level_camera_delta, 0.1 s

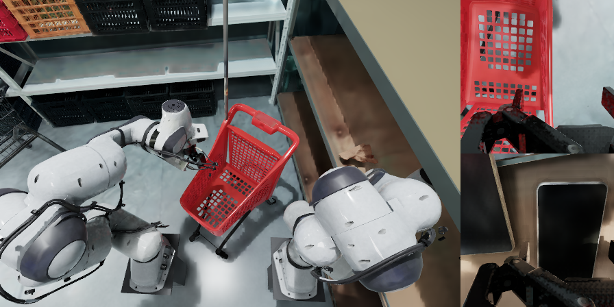R 589 964 300, 8 100 -2, 3 2 100, 88. L -177 885 514, 0 100 0, -86 0 51, 87. Camera 1621, -1 85 53, 100 1 0

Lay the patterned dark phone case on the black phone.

R489482477501498505500 L500500500500500500501
